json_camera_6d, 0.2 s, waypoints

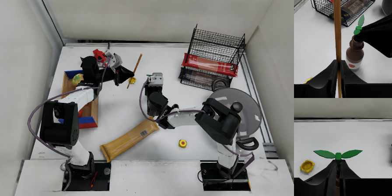R 26 -91 951, -2 -89 46, 100 -1 2, 7. L -73 -114 931, 92 -27 26, 37 81 -46, 6. Camera 951, 1 -49 -87
{"right": {"position": [0.026, -0.091, 0.951], "rotation": [0.017, -0.456, -0.890, 1.000, -0.007, 0.023], "gripper": 0.007}, "left": {"position": [-0.073, -0.114, 0.931], "rotation": [0.088, -0.524, -0.847, 0.370, 0.807, -0.460], "gripper": 0.006}}

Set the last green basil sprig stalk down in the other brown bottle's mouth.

{"right": {"position": [0.027, -0.085, 0.958], "rotation": [0.007, -0.455, -0.891, 1.000, -0.012, 0.014], "gripper": 0.000}, "left": {"position": [-0.073, -0.114, 0.931], "rotation": [0.088, -0.523, -0.848, 0.372, 0.807, -0.459], "gripper": 0.000}}
